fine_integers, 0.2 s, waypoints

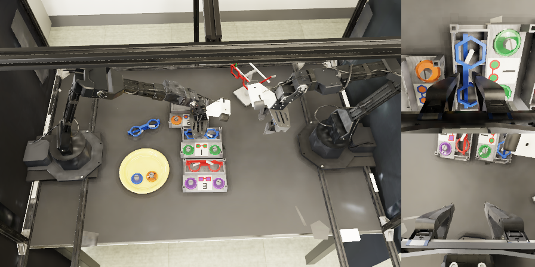R -31 -192 228, -5 35 -94, 99 10 -1, 51. L 70 -4 35, -2 -17 -99, -100 5 1, 19. Camera -628 38 1175, 52 -3 -86, -5 -100 0
-3113,-19188,22847,-19097,-21175,-3333,5055,7038,-361,3544,20727,-21839,1648,1916

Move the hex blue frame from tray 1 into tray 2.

-3111,-19212,22837,-19098,-21175,-3333,5142,7038,-361,3544,20742,-21810,1633,0
